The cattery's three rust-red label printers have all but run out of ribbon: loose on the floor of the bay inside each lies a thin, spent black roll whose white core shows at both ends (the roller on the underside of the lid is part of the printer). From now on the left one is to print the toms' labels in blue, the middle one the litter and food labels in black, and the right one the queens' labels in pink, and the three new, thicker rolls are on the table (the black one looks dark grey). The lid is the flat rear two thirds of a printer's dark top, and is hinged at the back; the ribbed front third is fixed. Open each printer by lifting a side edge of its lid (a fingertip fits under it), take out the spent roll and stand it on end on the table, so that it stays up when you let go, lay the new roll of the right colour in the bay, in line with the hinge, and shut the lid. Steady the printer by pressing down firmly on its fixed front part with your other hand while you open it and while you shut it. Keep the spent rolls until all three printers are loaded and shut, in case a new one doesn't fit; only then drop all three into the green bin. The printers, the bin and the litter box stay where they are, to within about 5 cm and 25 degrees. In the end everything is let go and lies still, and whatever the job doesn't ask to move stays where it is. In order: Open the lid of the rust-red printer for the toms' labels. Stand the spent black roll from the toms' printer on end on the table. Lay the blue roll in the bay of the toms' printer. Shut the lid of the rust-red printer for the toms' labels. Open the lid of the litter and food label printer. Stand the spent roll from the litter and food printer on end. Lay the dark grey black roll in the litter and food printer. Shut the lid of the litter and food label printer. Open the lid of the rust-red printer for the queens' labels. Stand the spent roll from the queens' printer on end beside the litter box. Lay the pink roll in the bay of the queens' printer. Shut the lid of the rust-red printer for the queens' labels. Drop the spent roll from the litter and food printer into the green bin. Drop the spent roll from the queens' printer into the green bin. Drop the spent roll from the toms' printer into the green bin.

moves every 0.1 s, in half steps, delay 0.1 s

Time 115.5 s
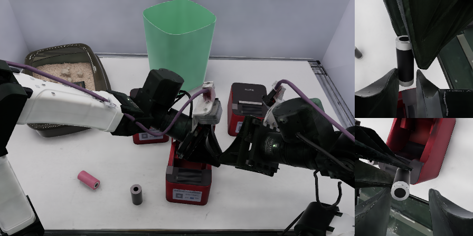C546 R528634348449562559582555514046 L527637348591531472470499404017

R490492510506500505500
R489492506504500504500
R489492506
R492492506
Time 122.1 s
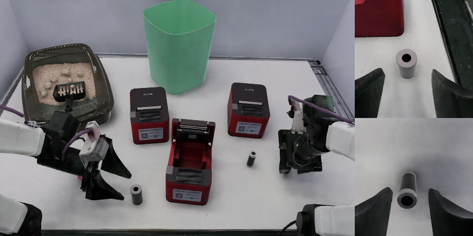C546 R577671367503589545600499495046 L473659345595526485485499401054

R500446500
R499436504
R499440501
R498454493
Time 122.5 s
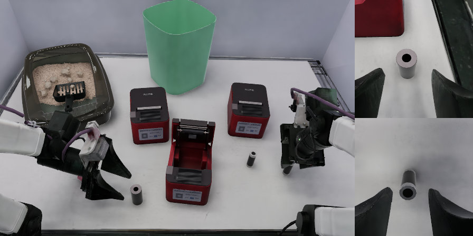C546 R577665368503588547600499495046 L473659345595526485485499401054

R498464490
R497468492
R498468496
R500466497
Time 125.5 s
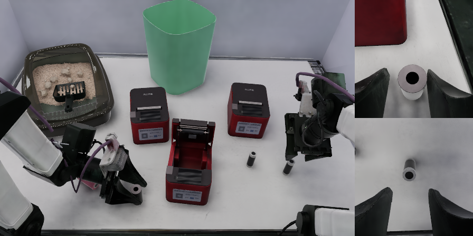C546 R577656367503589545600499495046 L482668345596524485484501401035

L491512492499496504474
L493512490499496504474
L493512493499496504474
L493494493496496504490
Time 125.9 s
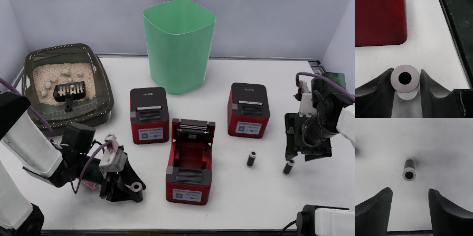C546 R577656367503589545600499495046 L482668345596524485484502401027

L491476495495496506490
L493446499495498509490
L499422501496500507490
L503428506496502507490
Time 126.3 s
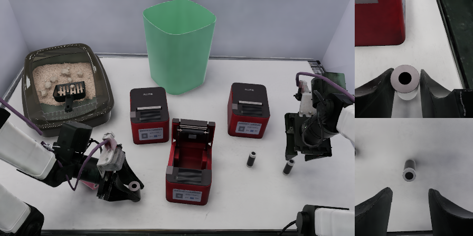C546 R577656367503589545600499495046 L481664345596526487486502401027

L517436514495502520490
L527448517494500533490
L532456519497500533490
L538452527503500538490
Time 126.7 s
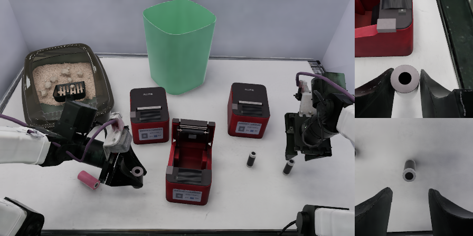C546 R577656367503589545600499495046 L484653348593534487486501401027

L538456533503496547490
L548454539505496554490
L551460545506496555490
L544480544505494559490
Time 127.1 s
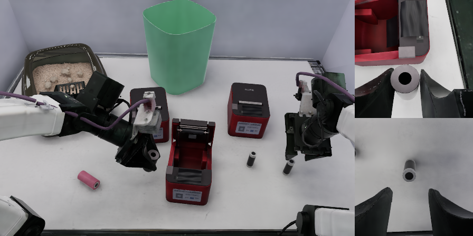C546 R577656367503589545600499495046 L493644353585552488485502401027

L538492541505494559490
L522498529504494545490
L518498525504494539490
L515498522503496535490
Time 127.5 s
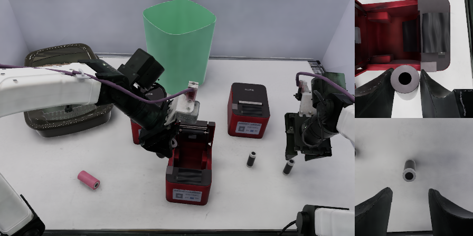C546 R577656367503589545600499495046 L500643359569572490486500401027

L525492526504498531490
L523490519504498523490
L515490514504498520490
L515488511503498517490
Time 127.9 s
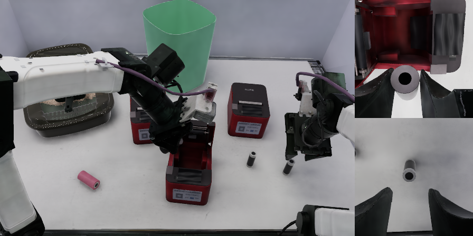C546 R577656367503589545600499495046 L503644363557582492487499401027

L520486513505500513490
L523488513505500513490
L517488511503500508490
L519486512503500508490
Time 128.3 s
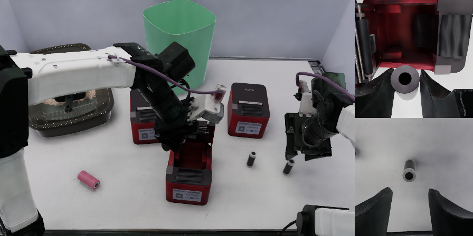C546 R577656367503589545600499495046 L505644364550586493488499401027

L520486511503502508490
L520486508503502506490
L516486504
L508488500
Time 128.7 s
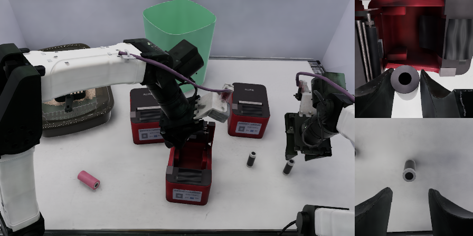C546 R577656367503589545600499495046 L506644366546589494488499401027

L510486501
L514484502
L514484502
L514486502
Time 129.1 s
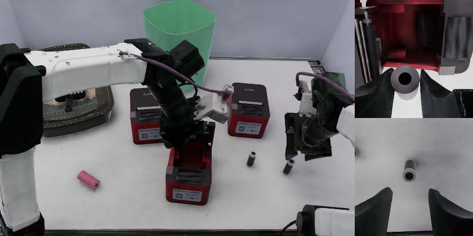C546 R577656367503589545600499495046 L506644366545589494488499401027

L510492501
L504498498
hold
hold
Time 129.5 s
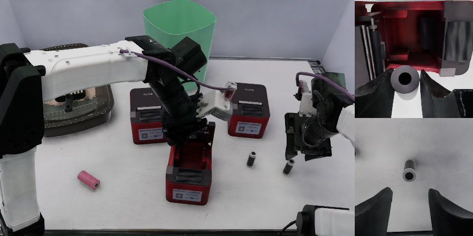C546 R577656367503589545600499495046 L507643366546588494487500401027

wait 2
L504512498502500507490
L507524498502500513490
L513544498502500524490
L514560500504498531490
L510574501506498538490
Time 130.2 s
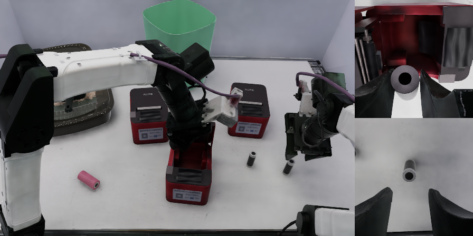C546 R577656367503589545600499495046 L510647365540591494486499401027

L503582500507496542490
L493578504507496542490
L486570506507496539490
L482556508507496531490
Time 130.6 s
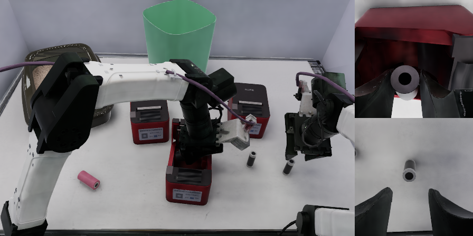C546 R577656367503589545600499495046 L513660364522597494485498401026

L482544508507498525490
L483532506505498515490
L489524506505498510490
L489522506503498506490
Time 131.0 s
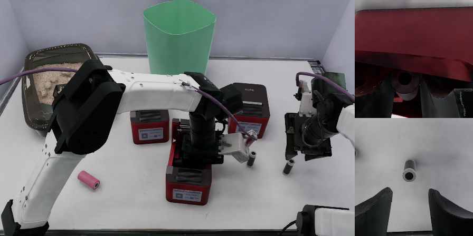C546 R577656367503589545600499495046 L512667364512599496486498401026

L490526505
L492526503
L487524502
L484522499500500506514
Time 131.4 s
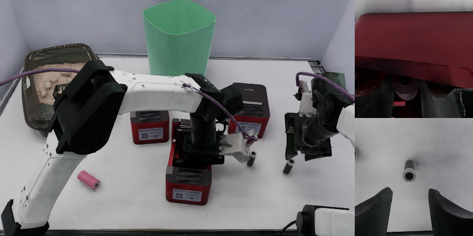C546 R577656367503589545600499495046 L512668365512599497487499401026

L483518498499500507508
L483516498499500507507
L483516498499500507500
L483516498499500507500
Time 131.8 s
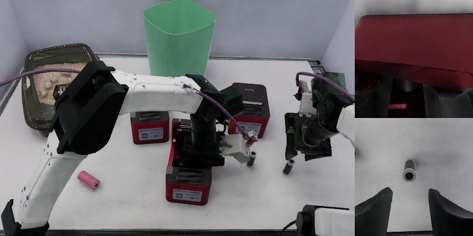C546 R577656367503589545600499495046 L512669365512599498487499401034

L486512498
L492506500
L497482503
L499464501
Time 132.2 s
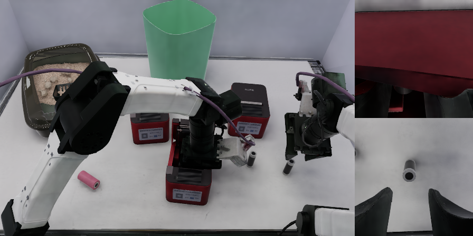C546 R577656367503589545600499495046 L510671365509600497487498401034

L499440501501500487500
L502416504499500475500
L504392504500500459500
L506374503498500446500
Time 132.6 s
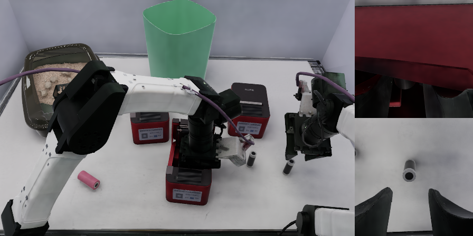C546 R577656367503589545600499495046 L509668364510599496487498401034

L504378507496500439500
L506394508495502435500
L504416504494504437500
L506426503495506438500
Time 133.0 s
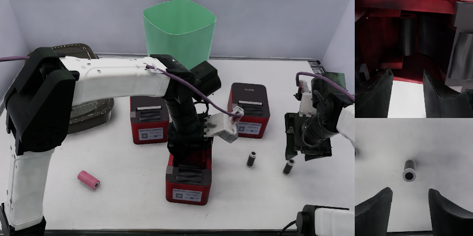C546 R577656367503589545600499495046 L506654365532595496490499401034

L511430502497508442500
L517428505498508443500
L523434505501508452500
L521442503500508459500
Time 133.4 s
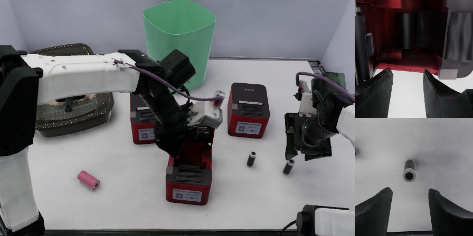C546 R577656367503589545600499495046 L503649365550586493491497400034

L521452501502508469500
L518458501502508474500
L516462501503506479500
L516462501504506481500
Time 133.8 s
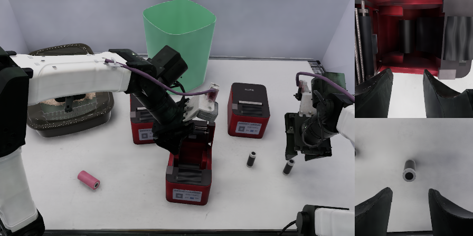C546 R577656367503589545600499495046 L504647365557582491490497401034

L514462502505506483500
L513462504505506483500
L511464502505504486500
L509474503504502490500
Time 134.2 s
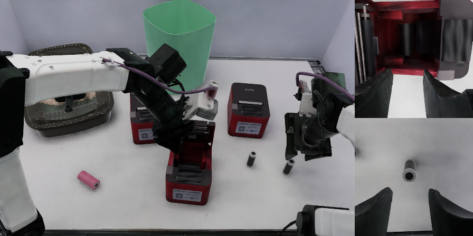C546 R577656367503589545600499495046 L505645365560579491488498401034

L507488501503502494500
hold
hold
L499504501
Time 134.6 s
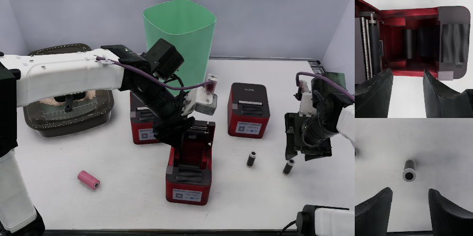C546 R577656367503589545600499495046 L506642365563577492487500401034

L499504501
L499504501
L499504501
L499504501
L499504501
L500504500
L499504501
L499504501
L499504501
L500504500
L500504500
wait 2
R483496495 L489500503498500496500
R466490490503500500500 L479494505497500489500
R440482482 L468488505496500480491
R428476474506502500500 L462478503495500473491
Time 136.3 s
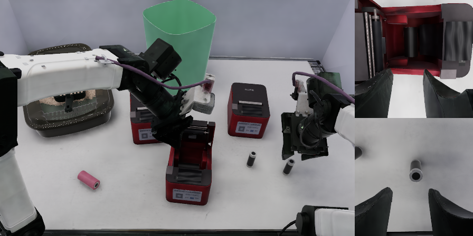C546 R573655367501589546600500497046 L504643367564576492488499401033

R444480472501506499500 L473464497499504472494
R447480472503510497495 L481456496502506469494
R447478475503514497495 L484460493502508469495
R435474473504512496500 L477468492499508469500
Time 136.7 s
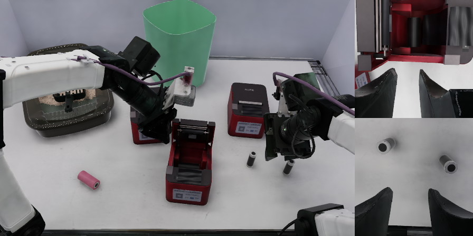C546 R561652364498588548600501502044 L498641369571570492491499400022

R457478479504512496500 L486472492499506475500
R463478481504516496500 L488470495500506473494
R461484480503518494500 L491470497500508470494
R444480475504514493500 L485470502500506467500
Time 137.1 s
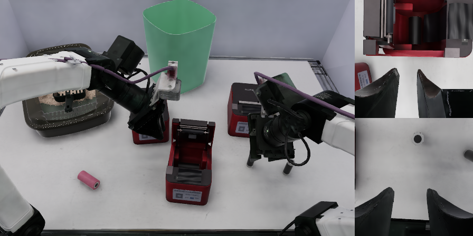C546 R550649361496587550600502503042 L494640370578563492491498400017

R457484482505512494500 L487472502500506473500
R463486484507516493495 L497474503500508473495
R461486486508518494495 L506474505500510470495
R446482482510514493500 L503478514499508469500
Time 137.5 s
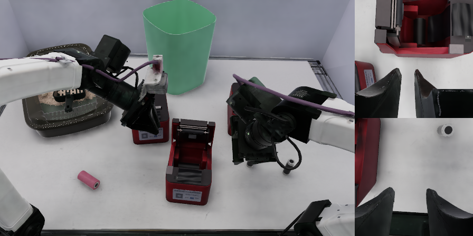C546 R539647357496586550600502504039 L492638373584554492491499400012

R458486486508510494500 L503486508498506476500
R464488489510514493500 L507494510495506479500
R460490487510514493500 L513498509495508479500
R444490484512512492500 L512500517495506479500
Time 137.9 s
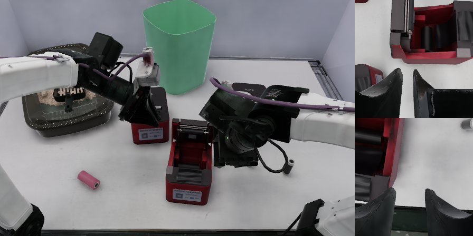C546 R528645353496586552600502504037 L492636376589546492491501400011

R460492487511508494500 L510498512495504482500
R464494491511510494495 L512494517496504480500
R461494491512510492495 L515492522495506476500
R464494494512508492500 L512496519494504478500
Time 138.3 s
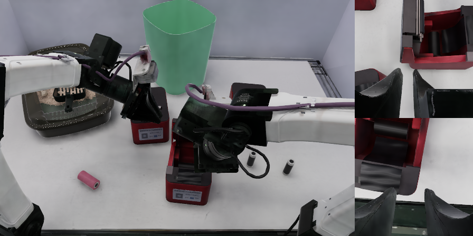C546 R518645349496585553600502505036 L493637380591541492490502401011

R476514497511506491500 L512498528492504476500
R500528508510508493500 L517490532495504473500
R509530517511508494500 L524492536493504472495
R511532518511506494500 L528496537493504472495
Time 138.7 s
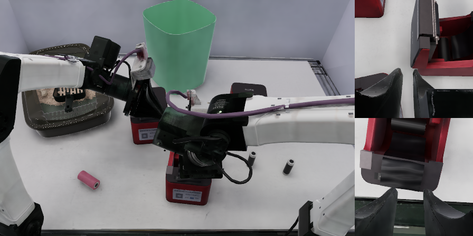C546 R511646347497584554600502504033 L494639386595531491490501400009

R518532516510506493500 L536498526495504476492
R518530516508504491500 L542500514498506479500
R524530512507504490500 L544504500498506485500
R530530509505504486500 L546510491497506489500
